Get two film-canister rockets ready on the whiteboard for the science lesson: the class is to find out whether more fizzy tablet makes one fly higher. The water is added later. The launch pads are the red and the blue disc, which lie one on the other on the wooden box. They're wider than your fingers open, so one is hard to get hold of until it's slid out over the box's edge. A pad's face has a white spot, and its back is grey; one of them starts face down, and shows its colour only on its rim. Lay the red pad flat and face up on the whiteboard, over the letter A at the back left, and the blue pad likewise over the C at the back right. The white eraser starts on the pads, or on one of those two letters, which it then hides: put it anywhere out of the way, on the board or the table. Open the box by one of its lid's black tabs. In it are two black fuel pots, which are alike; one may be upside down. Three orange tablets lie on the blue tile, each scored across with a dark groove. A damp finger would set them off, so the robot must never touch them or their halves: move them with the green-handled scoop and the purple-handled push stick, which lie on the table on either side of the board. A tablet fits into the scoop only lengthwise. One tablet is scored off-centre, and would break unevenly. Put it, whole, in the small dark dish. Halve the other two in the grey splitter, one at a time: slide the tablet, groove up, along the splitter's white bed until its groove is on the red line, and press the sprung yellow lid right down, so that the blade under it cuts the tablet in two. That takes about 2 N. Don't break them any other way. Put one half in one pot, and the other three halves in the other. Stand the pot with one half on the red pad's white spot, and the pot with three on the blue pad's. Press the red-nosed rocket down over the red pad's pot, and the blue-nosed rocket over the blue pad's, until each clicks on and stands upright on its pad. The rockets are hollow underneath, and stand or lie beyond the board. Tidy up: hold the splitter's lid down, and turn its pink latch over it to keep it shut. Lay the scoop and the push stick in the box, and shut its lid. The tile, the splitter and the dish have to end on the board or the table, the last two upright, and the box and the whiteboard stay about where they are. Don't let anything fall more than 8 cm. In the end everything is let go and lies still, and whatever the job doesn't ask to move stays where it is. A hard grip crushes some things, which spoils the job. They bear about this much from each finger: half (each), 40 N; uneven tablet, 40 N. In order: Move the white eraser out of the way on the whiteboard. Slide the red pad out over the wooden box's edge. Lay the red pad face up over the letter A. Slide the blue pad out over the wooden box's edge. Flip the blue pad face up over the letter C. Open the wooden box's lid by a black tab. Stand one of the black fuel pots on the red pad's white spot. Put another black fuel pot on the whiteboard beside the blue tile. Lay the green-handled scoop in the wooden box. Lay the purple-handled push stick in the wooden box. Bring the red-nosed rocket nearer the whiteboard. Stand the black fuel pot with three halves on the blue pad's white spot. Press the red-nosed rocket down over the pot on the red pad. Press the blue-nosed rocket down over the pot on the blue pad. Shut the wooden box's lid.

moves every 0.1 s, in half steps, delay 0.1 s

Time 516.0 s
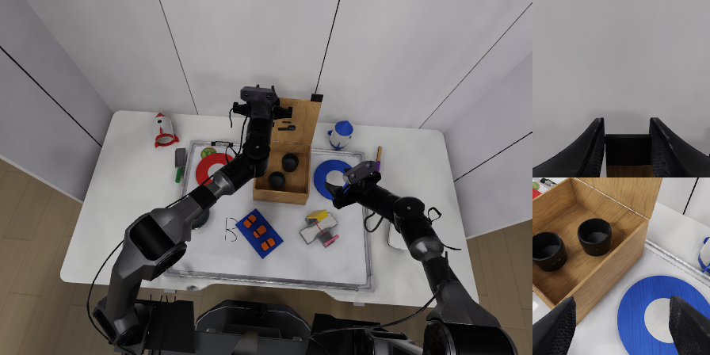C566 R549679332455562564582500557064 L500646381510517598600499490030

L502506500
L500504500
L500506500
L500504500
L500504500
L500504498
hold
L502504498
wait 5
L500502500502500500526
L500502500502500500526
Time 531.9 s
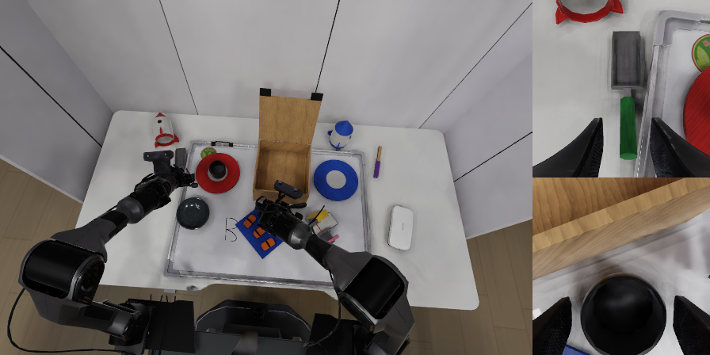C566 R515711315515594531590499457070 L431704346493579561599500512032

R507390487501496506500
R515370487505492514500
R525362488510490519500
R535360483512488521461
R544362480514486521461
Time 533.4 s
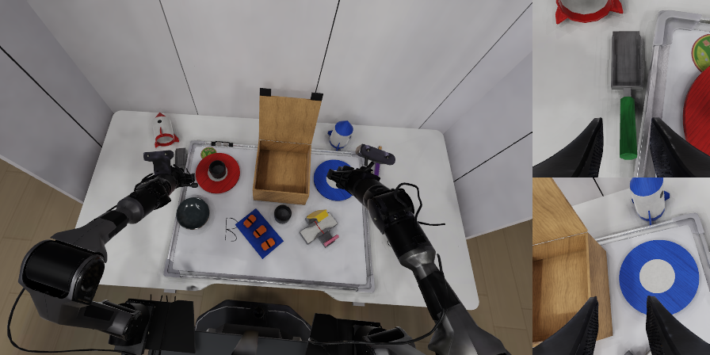C566 R555665331493574567595525481032 L431704346493579561599500511032

R611524574533508485500
R601548579529508485500
R583576577523508488500
R571590574519506490500
R568600562517508488500
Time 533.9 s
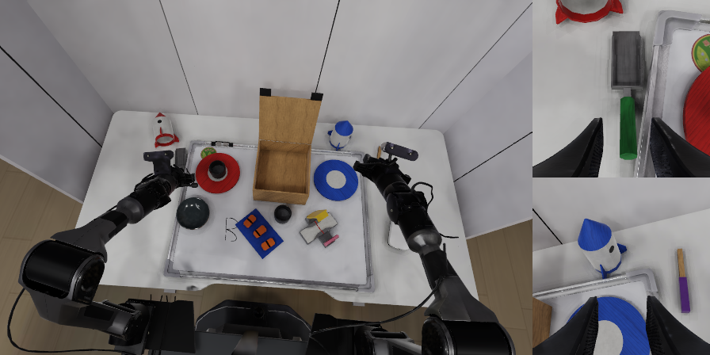C566 R576676345504561579596519481032 L431704346493579561599500511032

R571604552515510487500
R577602531513514483500
R580600519511518483500
R565580506507514485500
R550564500501512490500
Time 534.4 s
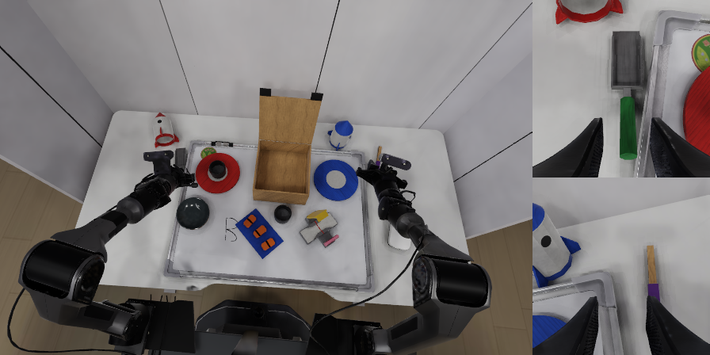C566 R589701352514556582596511476032 L431704346493579561599500511032

R532532499501508494500
R520510500504506496500
R514496501504504498500
R512492503
R512494501
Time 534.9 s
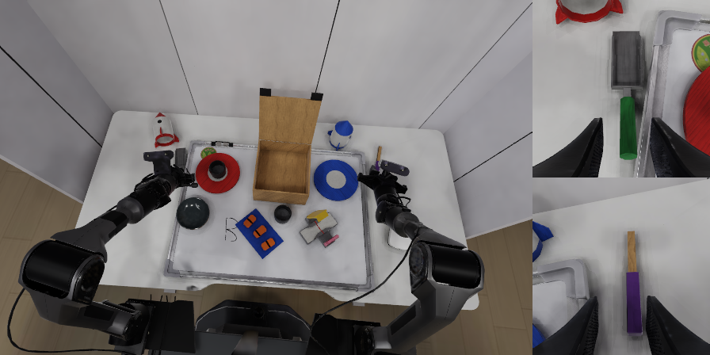C566 R592707352518555581596507473032 L431704346493579561599500511032

R512494501
R510494501
R506496501
R504496502
hold
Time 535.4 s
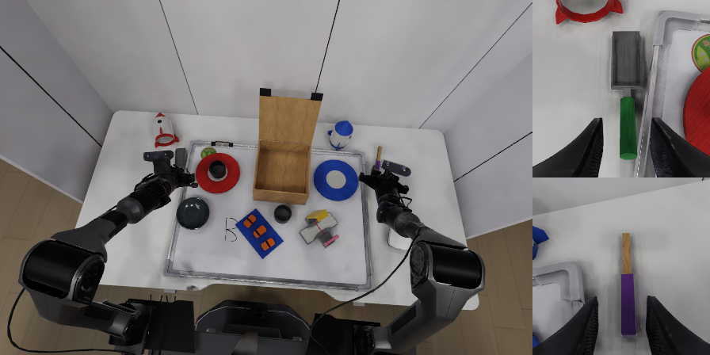C566 R594707352519555581596507472032 L431704346493579561599500511032

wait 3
R503510512 L501518506
R506522522502500500500 L501536510502500500500
R508536527 L499546510
R509544529 L496548504
R506536524 L494540503496498502500
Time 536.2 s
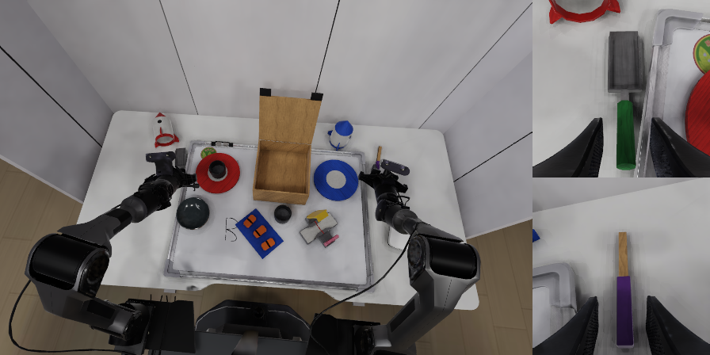C566 R595711354520555581596507472032 L432707348494578562599499511032

R503524516 L494534501
R501514512 L492524499
R501512510 L492514501
R499508508 L492510499498498502490
R499504506 L494512499498498502490
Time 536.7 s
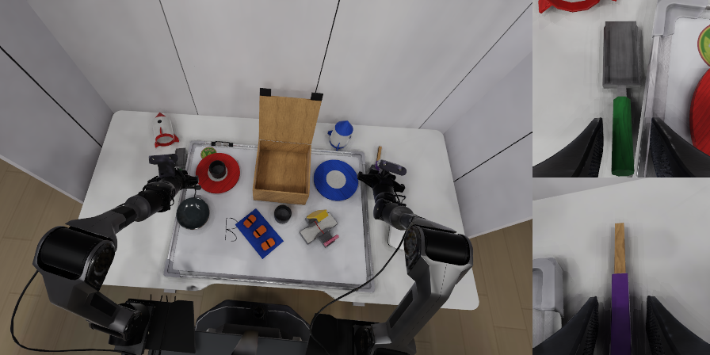C566 R596716357520555581596507471032 L432711348495578562599499510029

R498500504 L494512499498498502495
R498498504 L492512499
R498500504 L494508497
R498500504 L494504499
R498500504500500500490 L494502501498498500478
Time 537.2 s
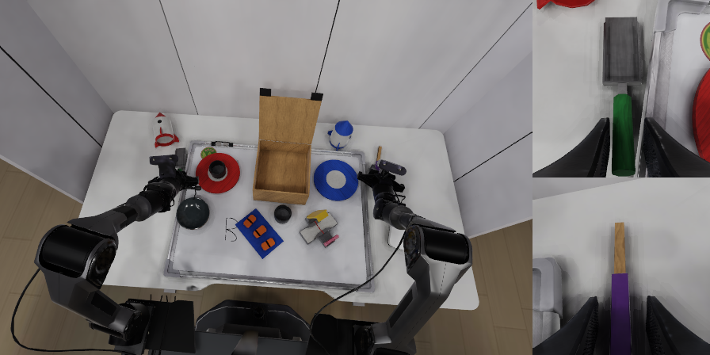C566 R596716357520554581596507472032 L432712348494579561599499510022

R498500502500500500490 L494502501498498500478
R498500500500500500495 L498500500500498500487
L498500500500498500487
L498500500500498500487
hold
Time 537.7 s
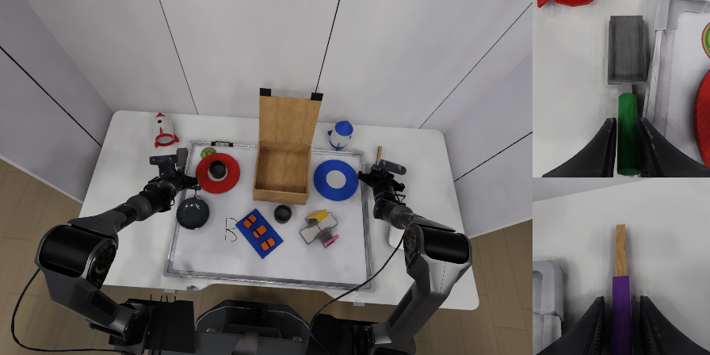C566 R596716357520554582596507472022 L432712348494579561599499511013

R500502500498502500478
R502502500498502500478
R502500500500500500488
R498502498498500500488
R498502498498498500488
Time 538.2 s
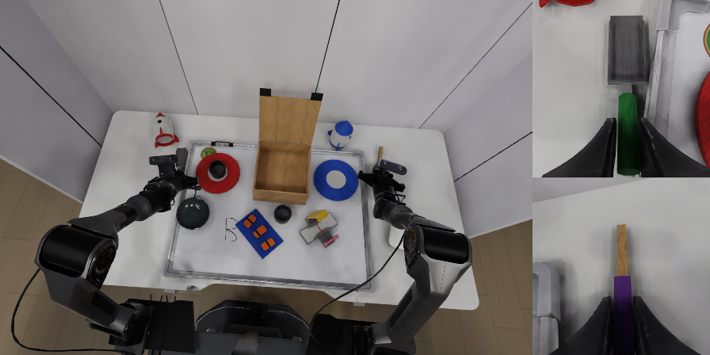C566 R597716357521554581595507470013 L432712348494579561599499511013

L502478496
L501454494498502502490
R495480494496498500490 L520428474498508502490
R493460491494498501490 L541406460500516502490
R478440482492492501490 L564404432502526502490
